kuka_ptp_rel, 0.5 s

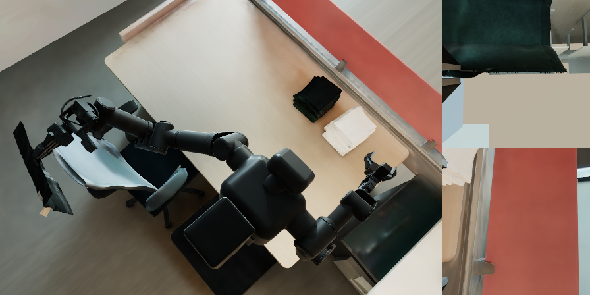R joints -4 -7 0 -116 -7 40 6, 570 -216 223, 95 15 -26, 16 -99 0, 107. L joints 41 50 150 -70 38 -37 62, -538 613 610, -99 -7 -8, -8 1 100, 9. Camera -305 -84 1805, 21 24 -95, 76 -65 0

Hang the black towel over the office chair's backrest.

L: PTP_REL {A1 -10.50, A2 -1.25, A3 -7.62, A4 3.42, A5 -0.39, A6 -9.06, A7 -5.03}
L: GRIP(0.0)
